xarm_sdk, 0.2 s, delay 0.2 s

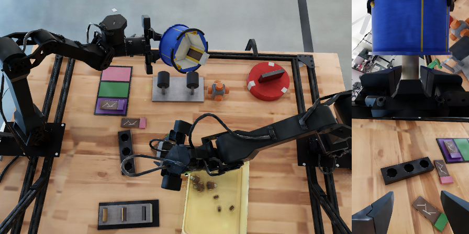R -61 50 151, 23 72 -66, 97 -17 16, 51. L 297 40 166, 24 -96 -16, -59 -1 -81, 30. Camera -232 -10 863, 37 3 -93, 4 -100 -1
right.set_servo_cartesian([-61.0, 50.3, 150.6, 166.6, -47.4, 90.0])
right.set_gripper_position(545)
left.set_servo_cartesian([297.3, 39.6, 166.5, -101.4, -34.7, -159.6])
left.set_gripper_position(319)

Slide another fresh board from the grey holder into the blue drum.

right.set_servo_cartesian([-109.2, 73.5, 139.5, 169.9, -53.2, 92.4])
right.set_gripper_position(559)
left.set_servo_cartesian([297.3, 39.6, 166.4, -101.4, -34.7, -159.7])
left.set_gripper_position(0)
